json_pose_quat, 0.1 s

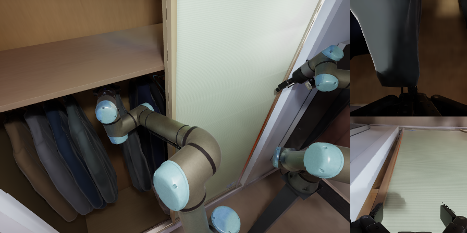R 372 -357 1418, 47 1 -88, -1 100 0, 88. L 723 535 1510, 96 -17 -23, 18 98 -1, 0. Camera -155 615 2063, 64 -34 -69, -47 -88 0
{"right": {"position": [0.372, -0.357, 1.418], "rotation": [0.243, -0.005, 0.970, 0.002], "gripper": 0.088}, "left": {"position": [0.723, 0.535, 1.510], "rotation": [0.618, 0.067, 0.781, -0.058], "gripper": 0.000}}

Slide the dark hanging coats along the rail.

{"left": {"position": [0.722, 0.517, 1.510], "rotation": [0.619, 0.068, 0.780, -0.058]}}
